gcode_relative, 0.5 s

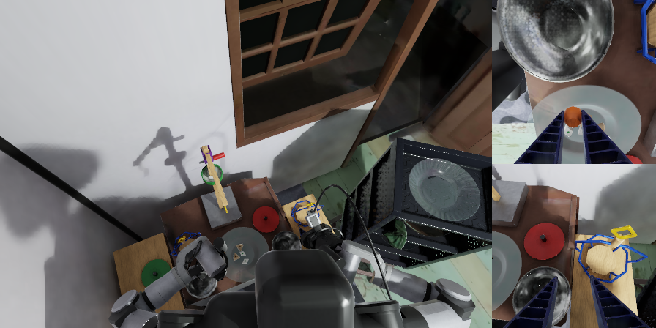R 350 -171 194, 64 30 -71, 42 -91 0, 41. L 229 179 92, 1 0 -100, 94 35 1, 22. Camera 48 59 1342, 46 -1 -89, -4 -100 -1

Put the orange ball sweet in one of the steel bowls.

T1 G91 G1 X0.0 Y0.0 Z0.0 A0.0 B0.0 C0.0 S41.7
T2 G91 G1 X-30.4 Y52.1 Z-5.7 A0.0 B0.0 C0.0 S14.8
